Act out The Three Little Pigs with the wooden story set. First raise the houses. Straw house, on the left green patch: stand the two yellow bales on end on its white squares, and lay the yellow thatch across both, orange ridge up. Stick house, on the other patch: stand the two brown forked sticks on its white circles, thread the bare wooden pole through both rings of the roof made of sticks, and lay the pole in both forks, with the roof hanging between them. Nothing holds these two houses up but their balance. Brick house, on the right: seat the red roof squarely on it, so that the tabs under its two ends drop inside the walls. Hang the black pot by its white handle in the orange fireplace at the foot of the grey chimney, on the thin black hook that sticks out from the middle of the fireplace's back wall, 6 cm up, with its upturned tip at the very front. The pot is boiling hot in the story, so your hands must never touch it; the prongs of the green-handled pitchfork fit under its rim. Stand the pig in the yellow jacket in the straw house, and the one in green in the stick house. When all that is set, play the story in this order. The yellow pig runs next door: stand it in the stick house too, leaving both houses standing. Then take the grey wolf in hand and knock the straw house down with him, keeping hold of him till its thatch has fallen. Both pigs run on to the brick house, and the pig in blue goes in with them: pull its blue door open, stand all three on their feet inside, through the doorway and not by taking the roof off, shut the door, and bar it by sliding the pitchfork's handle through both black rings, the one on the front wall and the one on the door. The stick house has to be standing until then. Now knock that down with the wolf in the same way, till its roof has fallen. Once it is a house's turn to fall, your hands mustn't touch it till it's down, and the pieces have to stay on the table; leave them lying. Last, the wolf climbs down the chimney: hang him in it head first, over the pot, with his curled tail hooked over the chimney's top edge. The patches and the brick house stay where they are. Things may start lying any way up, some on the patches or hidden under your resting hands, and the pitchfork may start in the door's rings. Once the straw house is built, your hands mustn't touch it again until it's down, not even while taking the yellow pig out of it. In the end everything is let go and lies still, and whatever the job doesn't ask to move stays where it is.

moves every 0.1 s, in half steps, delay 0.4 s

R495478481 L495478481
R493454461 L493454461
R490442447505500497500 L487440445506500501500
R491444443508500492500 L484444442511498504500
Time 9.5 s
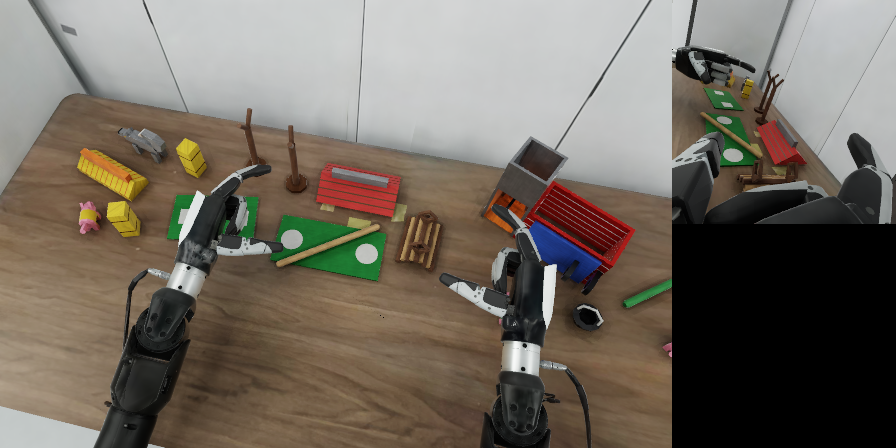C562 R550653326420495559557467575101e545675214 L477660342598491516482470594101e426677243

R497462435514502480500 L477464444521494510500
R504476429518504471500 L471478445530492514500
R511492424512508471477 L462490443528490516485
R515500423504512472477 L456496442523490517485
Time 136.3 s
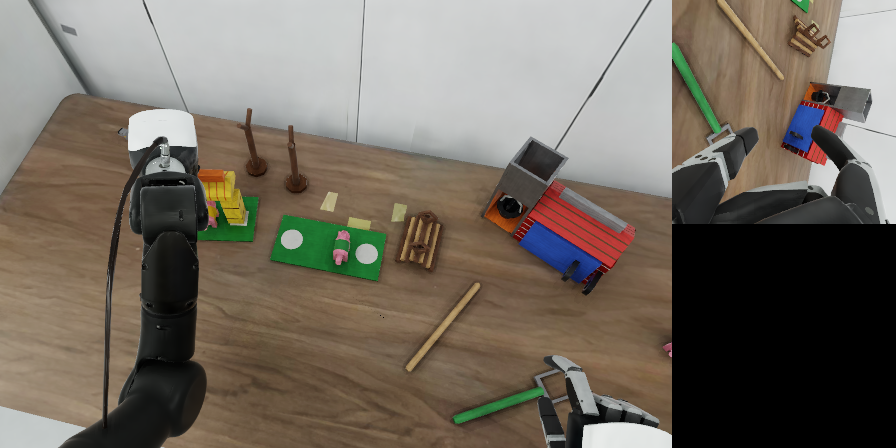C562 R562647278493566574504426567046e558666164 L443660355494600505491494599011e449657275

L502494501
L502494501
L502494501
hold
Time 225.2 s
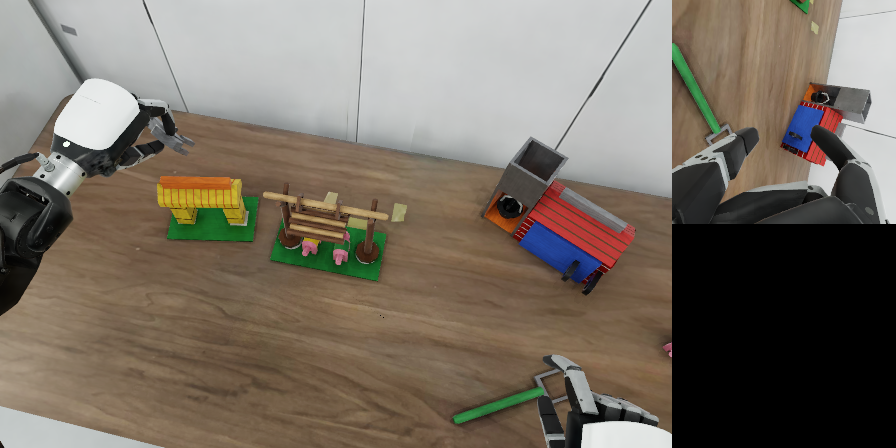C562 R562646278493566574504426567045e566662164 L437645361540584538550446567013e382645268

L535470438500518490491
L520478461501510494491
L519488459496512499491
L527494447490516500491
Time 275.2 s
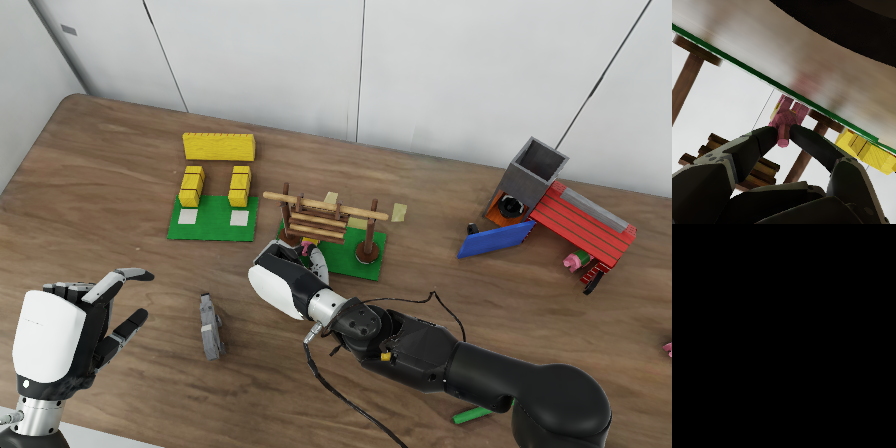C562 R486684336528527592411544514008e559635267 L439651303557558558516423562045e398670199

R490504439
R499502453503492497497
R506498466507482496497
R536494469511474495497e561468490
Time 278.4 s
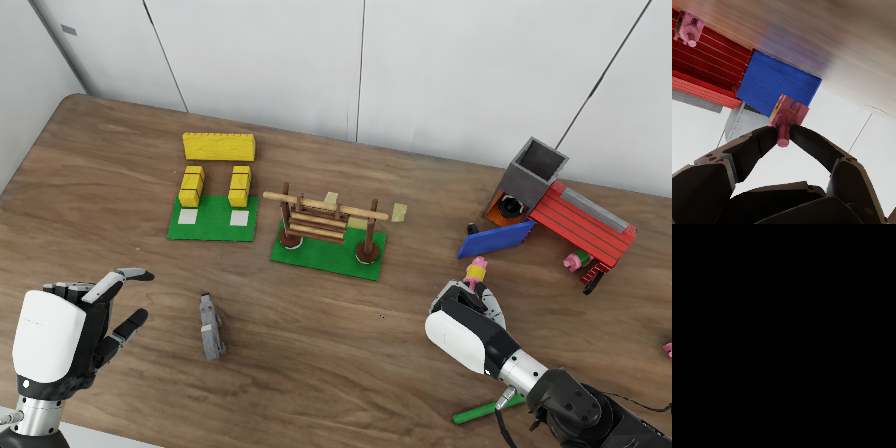C562 R557677320541519589414540531008e603628227 L439651303557558558516423562045e398670199

R558514511493508497497
R539506507497504497497
R529504510498502499497e497508495
R525506511496500499497e495512497
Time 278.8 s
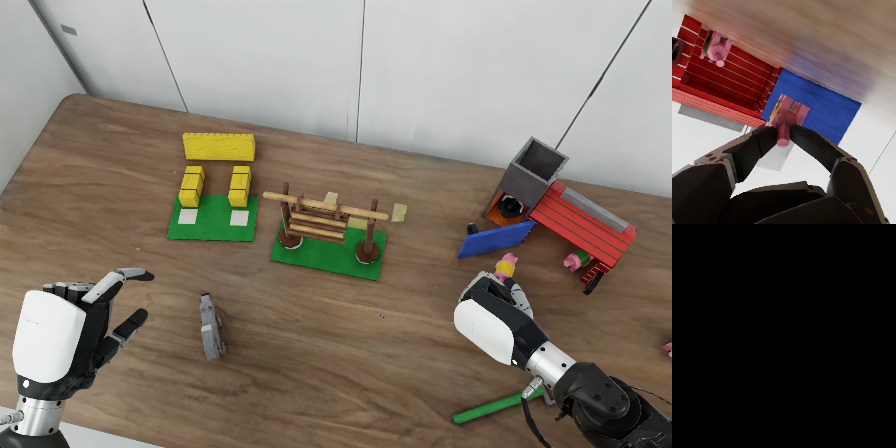C562 R565679322545522587415540534008e604628225 L439651303557558558516423562045e398670199

R527506512
R520512508
R515512505498502499497
R513510505496500499497
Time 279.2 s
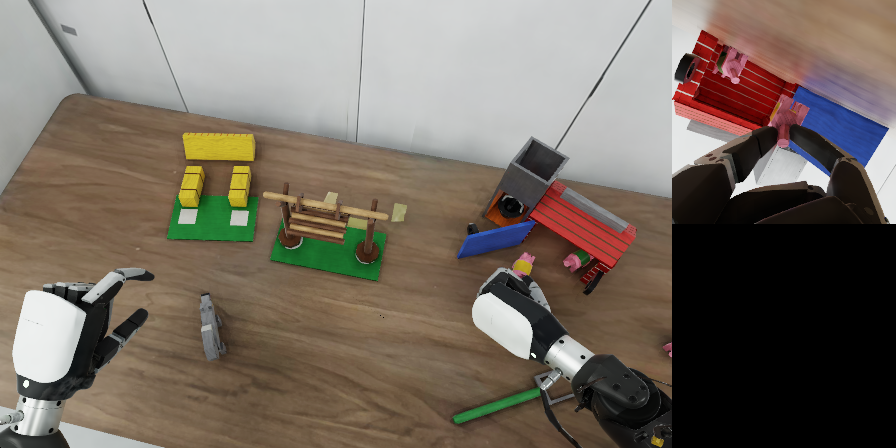C562 R572679324546524585416542534008e604628225 L439651303557558558516423562045e398670199

R513506505
R516504507
R512502506500502498497
R505502503
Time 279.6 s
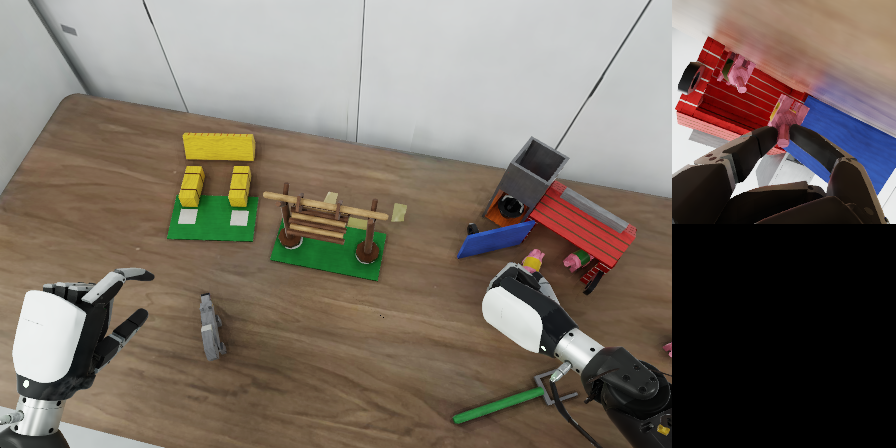C562 R575682325547526585416543533008e603629226 L439651303557558558516423562045e398670199

hold
hold
hold
hold
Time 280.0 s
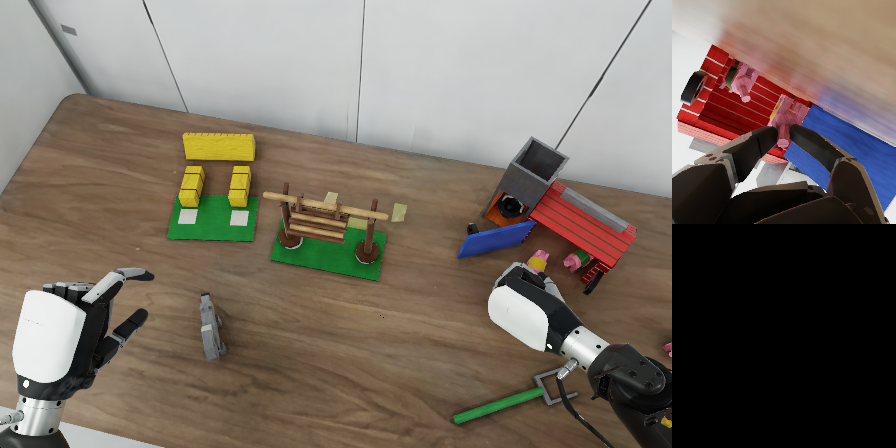C562 R577683326547526584417544533008e603629227 L439651303557558558516423562045e398670199

R505502511498500499497
R509504522494500499497
R511502530
R514500532
R513500530
R513500530
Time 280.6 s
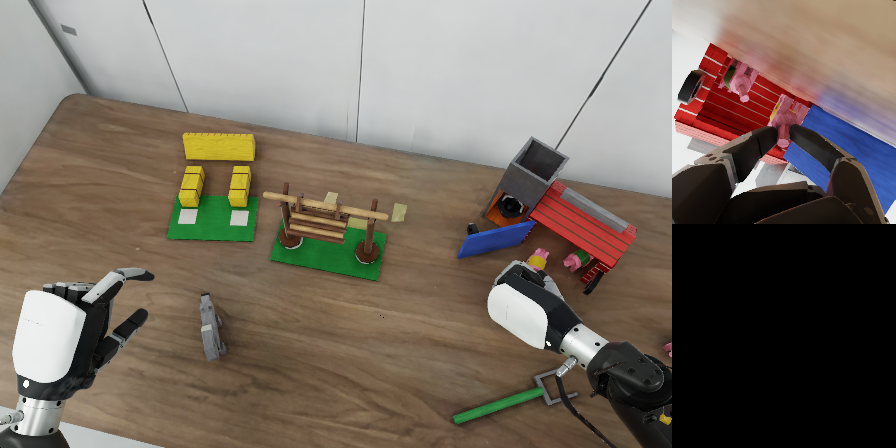C562 R578683327548528583417545533008e602629228 L439651303557558558516423562045e398670199

R513498530
R514498532
R513498530
R510498526
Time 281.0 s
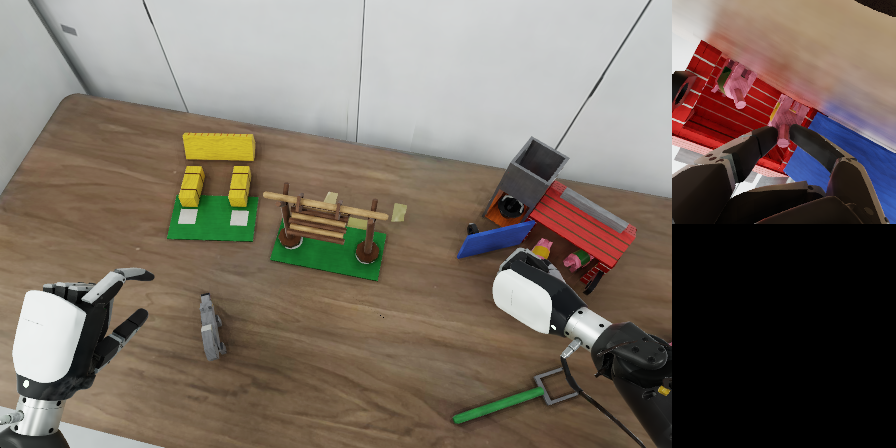C562 R581684333548529583417546532008e600629233 L439651303557558558516423562045e398670199

R507498521e485512514
R504502518e484514512
R505506513
R504508507
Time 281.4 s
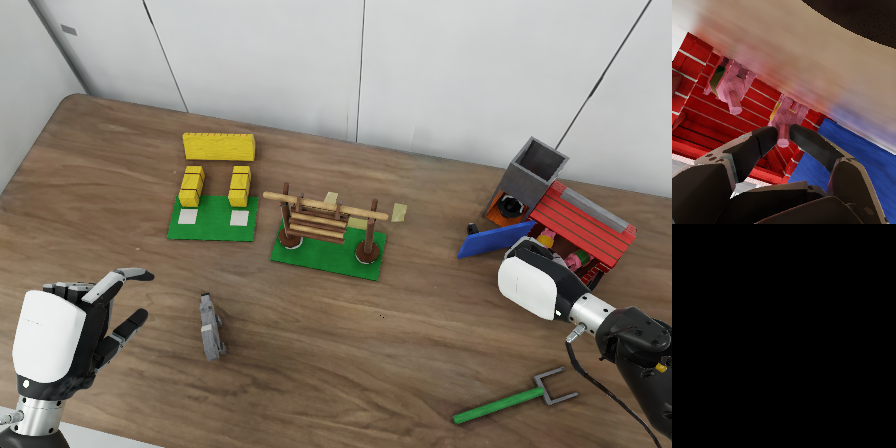C562 R584684338548529583417546532008e597630238 L439651303557558558516423562045e398670199

R503506505
R501502506
R499502502502498500514
R498502500500498500512
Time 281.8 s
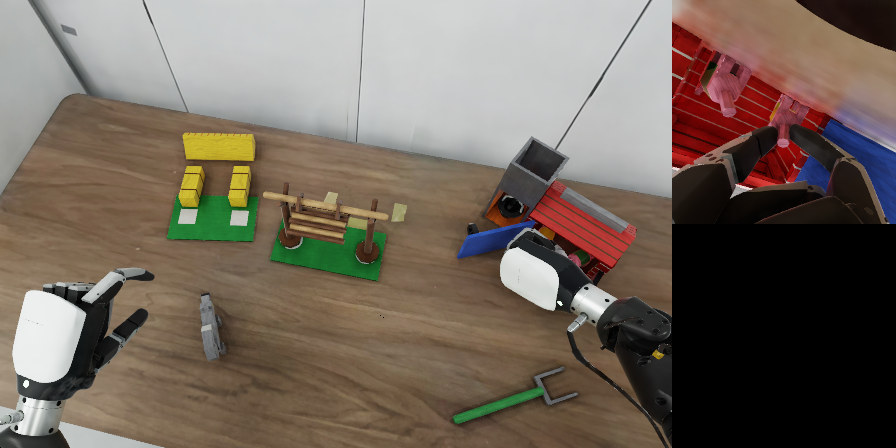C562 R585685340548529583417545533008e594632240 L439651303557558558516423562045e398670199

R498502499500498500507
hold
hold
hold
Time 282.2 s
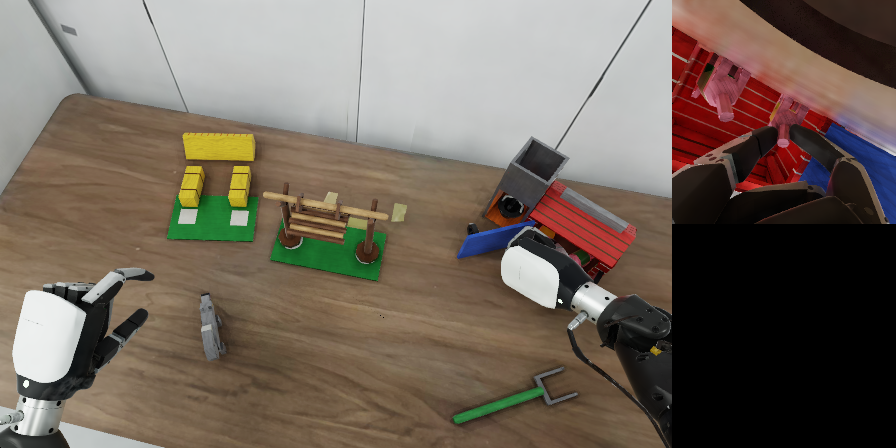C562 R585685341548528583417545533010e594632241 L439651303557558558516423562045e398670199

R501502496500500498509
R503504493500500500509
R503502493500500500506
R503504495
R503504497
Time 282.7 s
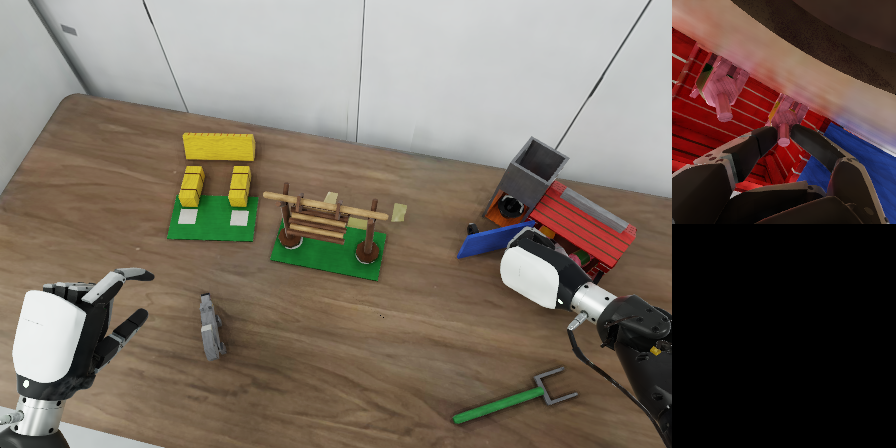C562 R585685341547528583417545532012e594632241 L439651303557558558516423562045e398670199

R503502497
R503502497
R503502497
R506502499
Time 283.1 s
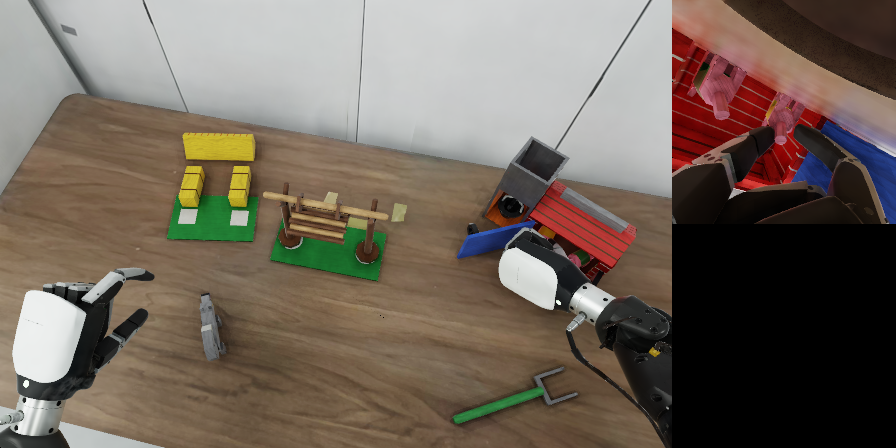C562 R584685341547528584416545532015e594632241 L439651303557558558516423562045e398670199

R504500499
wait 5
R490494482
R477488462
R471486447500496498500
R473488445500494498500
R491486436498486492500
R506486427499480486500
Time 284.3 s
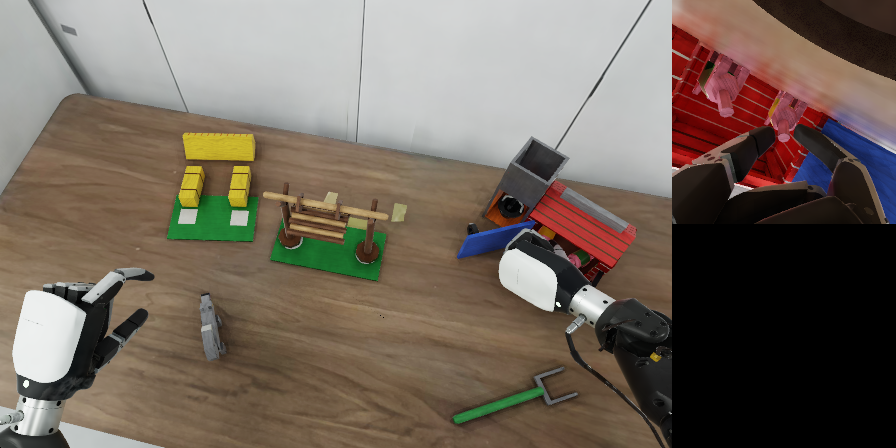C562 R583684338548527584417545533015e596631237 L439651303557558558516423562045e398670199

R515488441499484488500
R528492442498492492508
R533490439498498492508
R535492430496498493506
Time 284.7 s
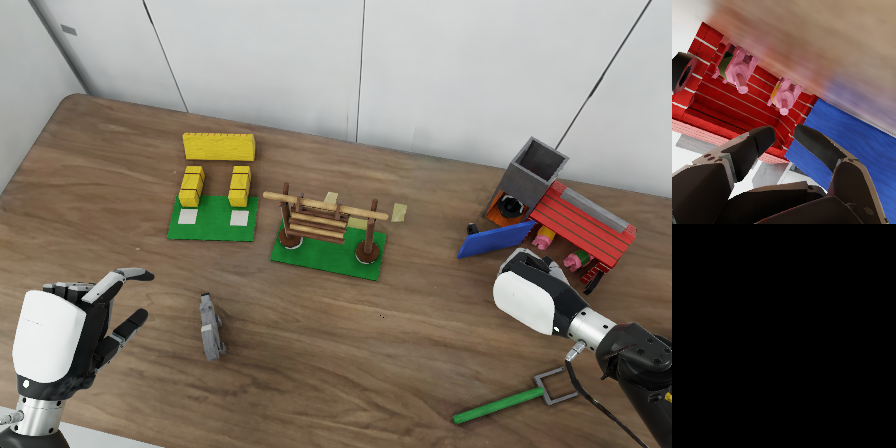C562 R581680326542524587417550526015e603627227 L439651303557558558516423562045e398670199

R528496452497500495500
R535500457495506497508e511492458
R543502453494510501508e512492454
R550506441491514504506
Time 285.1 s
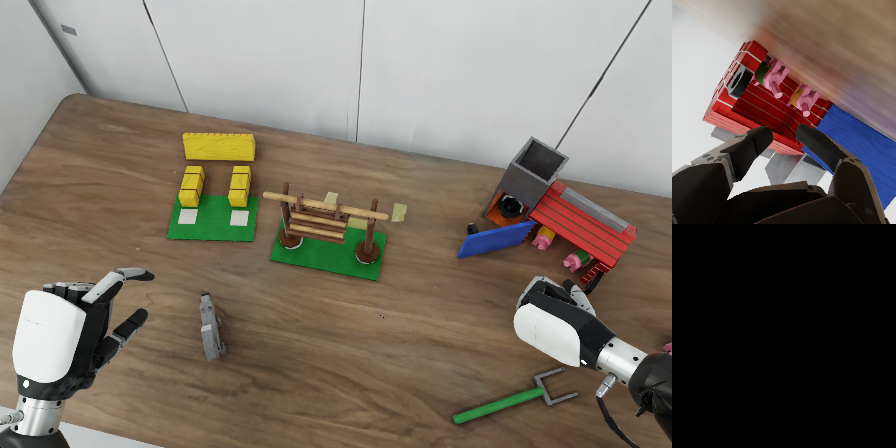C562 R587678315541524588419554524018e608622218 L439651303557558558516423562045e398670199

R540506458492510502500
R540504462494512501508
R546504459493518504508
R558508448491520504506
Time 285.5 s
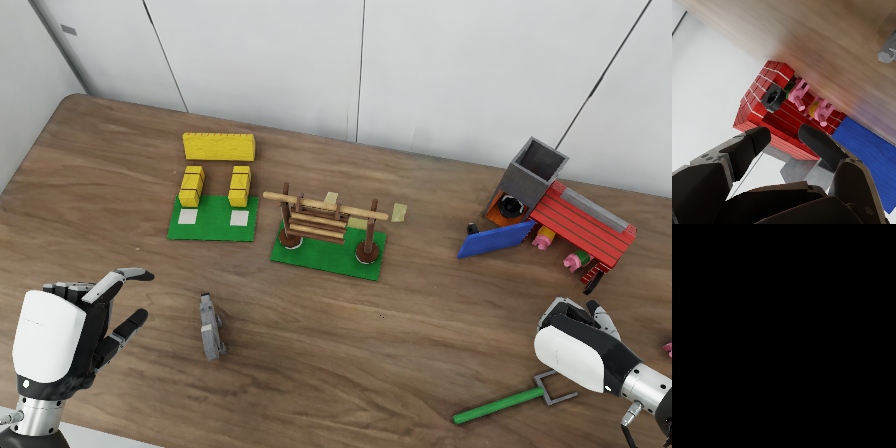C562 R594678307547527584421555527022e611619211 L439651303557558558516423562045e398670199

R543506463492512500500
R543508465492514500506
R548506466492516502506
R547510462492516502505
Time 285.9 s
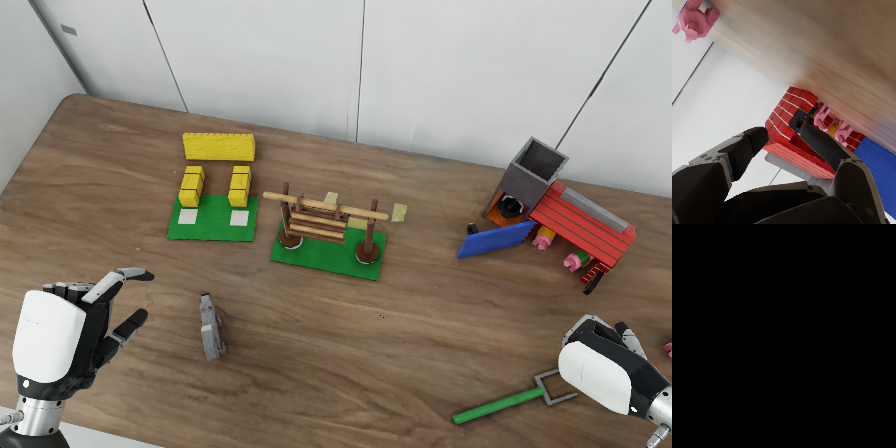C562 R602679299554531578422554532027e612616205 L439651303557558558516423562045e398670199

R544508467494514499500
R528506479496510499500
R524508486496506499500
R522508489496506499500
